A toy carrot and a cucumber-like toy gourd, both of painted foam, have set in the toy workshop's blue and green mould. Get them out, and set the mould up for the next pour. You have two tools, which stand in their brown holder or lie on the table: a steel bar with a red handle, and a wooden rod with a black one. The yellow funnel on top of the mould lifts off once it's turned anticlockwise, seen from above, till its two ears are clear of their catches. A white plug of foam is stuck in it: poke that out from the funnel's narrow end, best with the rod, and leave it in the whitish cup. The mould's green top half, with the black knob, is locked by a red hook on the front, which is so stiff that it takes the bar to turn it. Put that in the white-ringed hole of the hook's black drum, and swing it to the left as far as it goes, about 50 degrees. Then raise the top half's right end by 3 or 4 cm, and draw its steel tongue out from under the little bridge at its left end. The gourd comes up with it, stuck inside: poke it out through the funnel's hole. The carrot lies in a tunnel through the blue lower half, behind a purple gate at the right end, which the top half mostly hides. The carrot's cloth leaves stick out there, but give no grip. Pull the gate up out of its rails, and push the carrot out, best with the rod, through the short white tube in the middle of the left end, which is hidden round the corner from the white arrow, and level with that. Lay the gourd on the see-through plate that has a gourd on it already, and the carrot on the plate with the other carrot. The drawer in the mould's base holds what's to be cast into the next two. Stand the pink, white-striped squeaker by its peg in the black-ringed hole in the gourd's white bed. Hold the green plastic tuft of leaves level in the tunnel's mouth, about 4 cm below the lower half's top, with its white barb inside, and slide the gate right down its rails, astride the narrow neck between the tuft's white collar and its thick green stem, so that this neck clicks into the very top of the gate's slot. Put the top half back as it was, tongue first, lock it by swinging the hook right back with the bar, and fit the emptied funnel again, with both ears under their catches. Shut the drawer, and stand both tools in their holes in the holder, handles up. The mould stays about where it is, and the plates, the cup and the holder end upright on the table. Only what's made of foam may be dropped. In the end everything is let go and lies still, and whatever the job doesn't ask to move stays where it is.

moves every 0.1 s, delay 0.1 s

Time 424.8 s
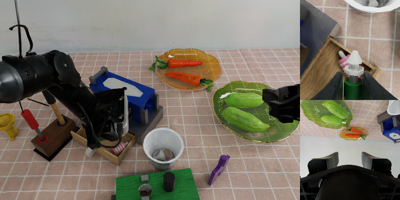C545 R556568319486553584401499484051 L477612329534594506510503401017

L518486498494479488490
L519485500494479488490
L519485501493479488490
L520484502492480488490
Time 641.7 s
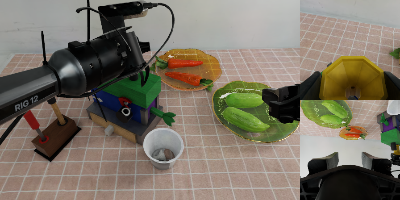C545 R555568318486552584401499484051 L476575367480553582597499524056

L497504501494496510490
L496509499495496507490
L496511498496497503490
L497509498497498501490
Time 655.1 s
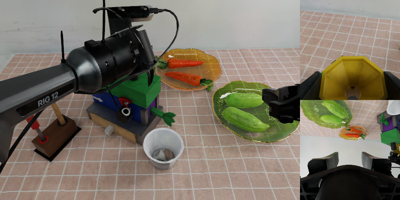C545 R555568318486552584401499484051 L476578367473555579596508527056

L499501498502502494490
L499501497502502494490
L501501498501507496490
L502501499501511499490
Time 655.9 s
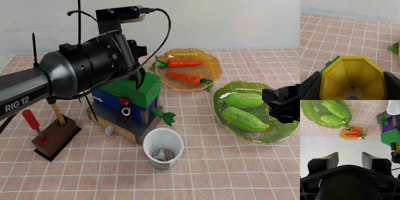C545 R555568318486552584401499484051 L475579367484555582598500519056

L502501499
L502501499
hold
L502501499
L502501499
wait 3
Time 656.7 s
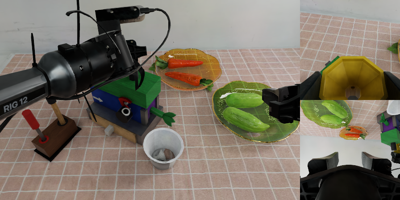C545 R555568318486552584401499484051 L475579367485555582598500518056

L501501499500506501490
L502501499500510501490
L503501499500513501490
L503501499500514501490
L503501499500514500490
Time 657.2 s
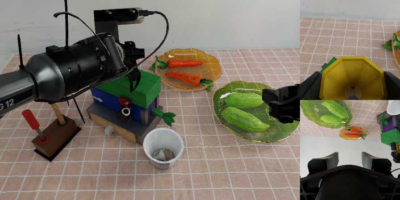C545 R555568318486552584401499484051 L475579367493554584600501508056

L503501499500514500490
L502501499500510500490
L502501500500505500490
hold
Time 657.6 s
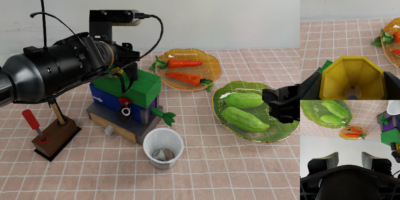C545 R555568318486552584401499484051 L475579367505554584600501494056

hold
hold
L501500499500507500490
L502500499500513501490
L503499499500518501490
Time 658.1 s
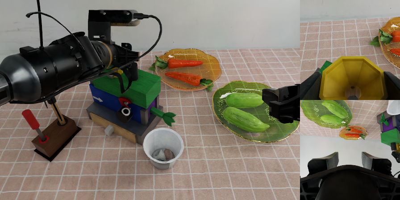C545 R555568318486552584401499484051 L475579367508554584599500490056

L502499499500519501490
L501499499501519501490
L501500499501519502490
L501500499501518502490
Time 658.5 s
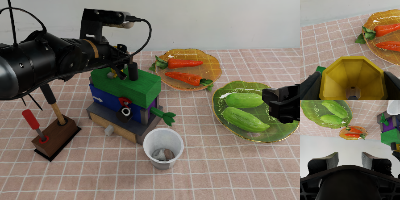C545 R555568318486552584401499484051 L476579367526554580595500470056

L502500498500518502490
L503500497500518502490
L503500497499519502490
L503499498499511502490
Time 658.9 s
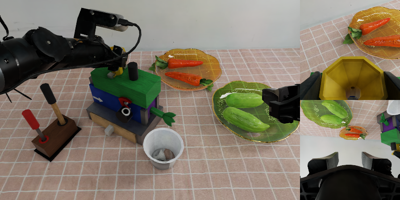C545 R555568318486552584401499484051 L476579367539554575588500453056

L502497499499503501490
L502498499
L501498499
L501498499
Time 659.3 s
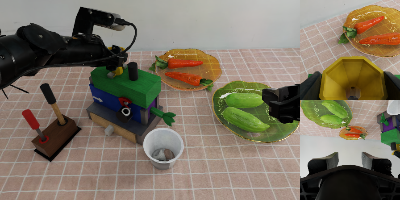C545 R555568318486552584401499484051 L476579367542554572587499450056

L501498499
L501498499501502502490
L501498499501502502490
L501498499501502503490
L501498499501502502490
L501498499501502502490
L501498499501502503490
L501498499
L501498499
L501498499
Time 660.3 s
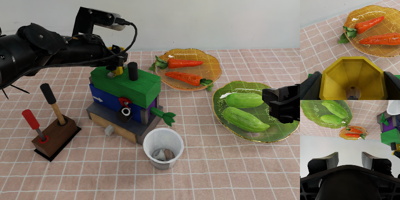C545 R555568318486552584401499484051 L476579367542554573587499450056

L501498499500501502514
L501498499500501502514
L501498499500501501511
L502494499
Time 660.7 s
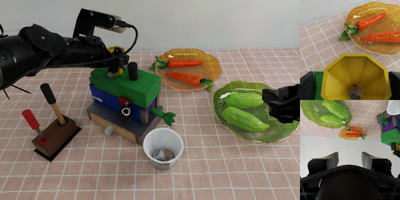C545 R555568318486552584401499484051 L476580367541556572587500450068

L502491499
L503491499
L498483492
L494475485
L490468480503502500500
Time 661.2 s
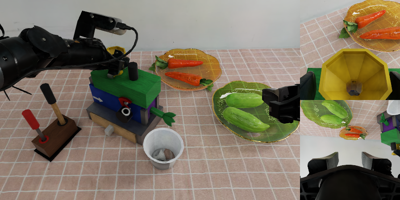C545 R555568318486552584401499484051 L476581366541557571587500450068

L488463478503501500500
L486467472503501500500
L484473466
L483481461
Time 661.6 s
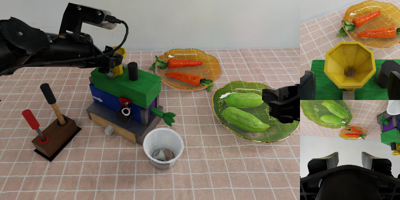C545 R555568318486552584401499484051 L473574358542557571586500449068

L484486458
L488488468
L489488469
L490488470502500499500
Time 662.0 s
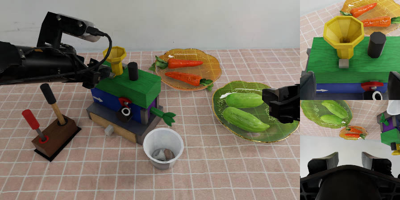C545 R555568318486552584401499484051 L468573346542557570586500449068

L490488470
L494487479
L494488483
L494489484
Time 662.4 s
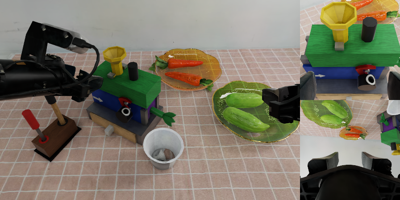C545 R555568318486552584401499484051 L465573338542558570586499449068

L493489484
L494489486
L495489488
L496489489
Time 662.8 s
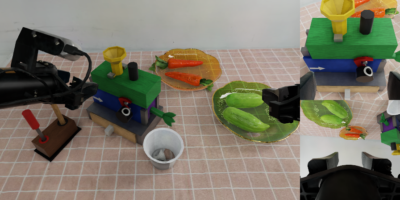C545 R555568318486552584401499484051 L463573333542558570586499449068

L496489490
L497489490
L497489491
L498489494
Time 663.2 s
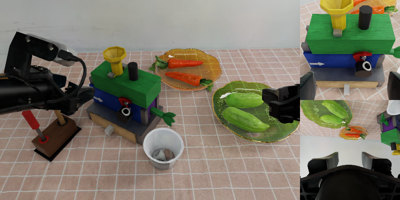C545 R555568318486552584401499484051 L462573330542558570586499449068

L498488496
L499488498
L499488498
L499488498
